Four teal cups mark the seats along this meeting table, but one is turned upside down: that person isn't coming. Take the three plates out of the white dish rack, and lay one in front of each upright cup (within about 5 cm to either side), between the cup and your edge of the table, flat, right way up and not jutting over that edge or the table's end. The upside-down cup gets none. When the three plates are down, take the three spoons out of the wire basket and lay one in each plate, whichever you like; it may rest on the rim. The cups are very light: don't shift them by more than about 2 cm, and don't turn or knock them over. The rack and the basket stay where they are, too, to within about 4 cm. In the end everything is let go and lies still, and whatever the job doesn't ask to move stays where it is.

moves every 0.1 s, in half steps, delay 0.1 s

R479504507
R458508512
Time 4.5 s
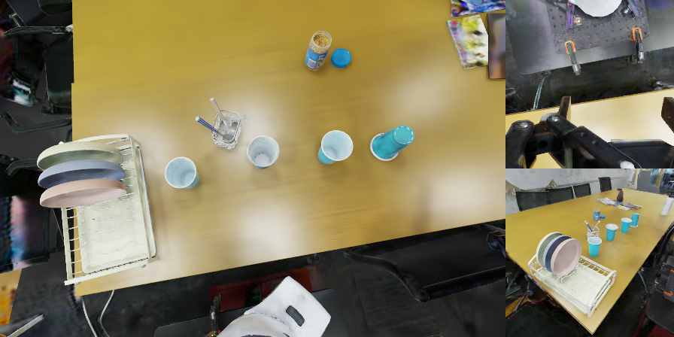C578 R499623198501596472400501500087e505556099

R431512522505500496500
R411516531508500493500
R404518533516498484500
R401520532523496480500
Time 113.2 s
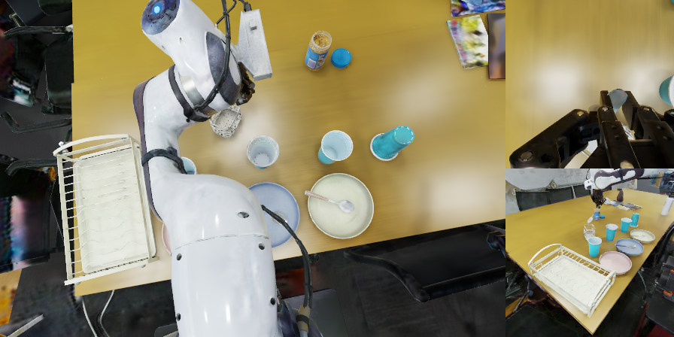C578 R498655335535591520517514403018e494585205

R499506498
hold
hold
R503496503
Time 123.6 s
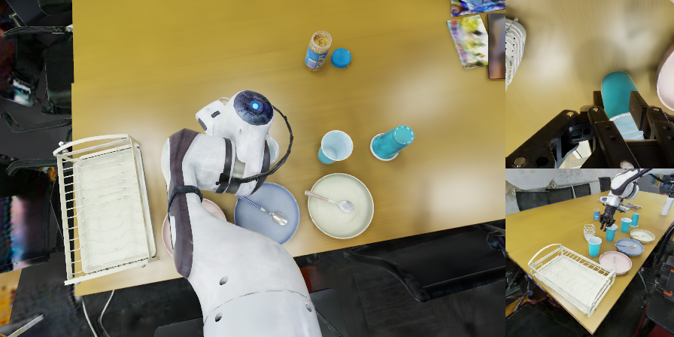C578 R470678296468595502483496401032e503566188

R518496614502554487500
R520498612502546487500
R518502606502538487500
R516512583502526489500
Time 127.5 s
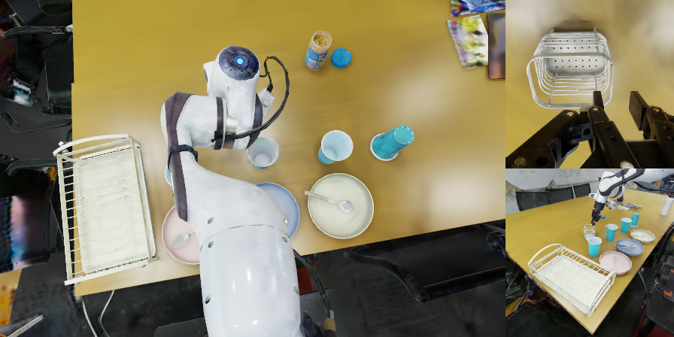C578 R472682323477597511454499411032e499582203

R486564507501490502500
R484556510503492501500
R486542513503492501500
R487532513503492501500
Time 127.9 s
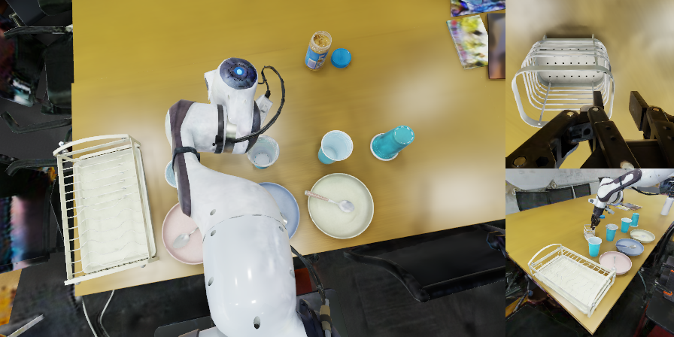C578 R471690322477597510456499410032e499585205

R489520512503494501468
R492512513503494501468
R492508513503494501471
R494508513503494501481
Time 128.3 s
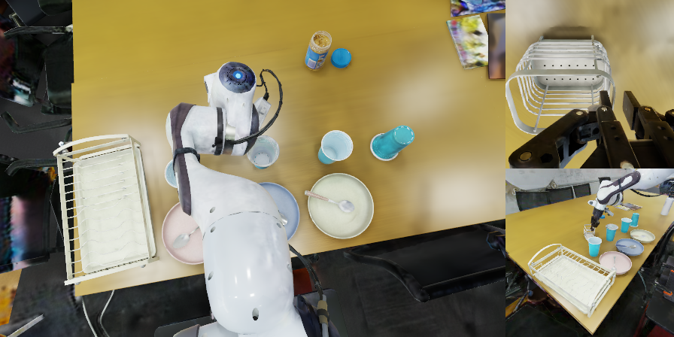C578 R471692322477597510456499410009e499586205

R494508513503494501490
R494508513503494501500
R494508513
R495508510
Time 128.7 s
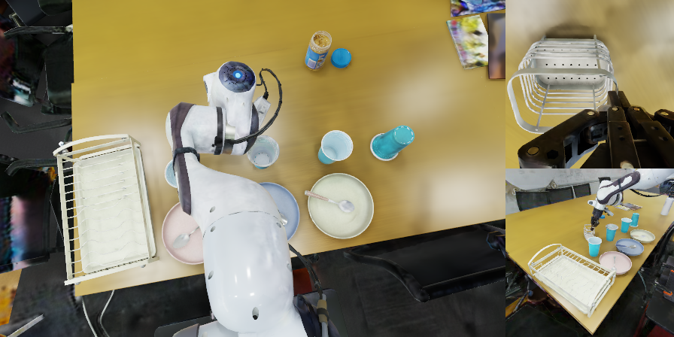C578 R470692323477597510458500409003e499587206

R498508505
R498508501
R499508498
R501508497
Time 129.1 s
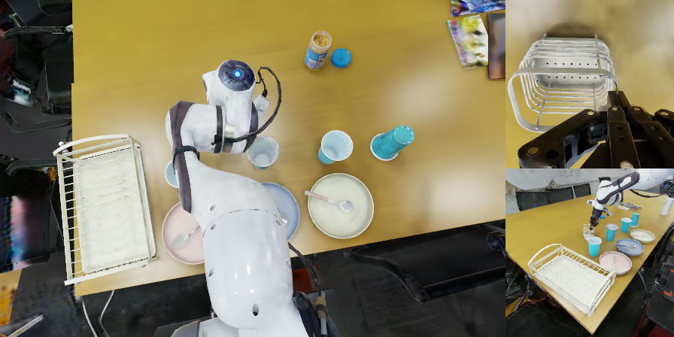C578 R470692324477597511458500409003e499587206

R500504494
R501500491
R502498480
R503496472
R503496461
R505496452
R506496443
R506496439
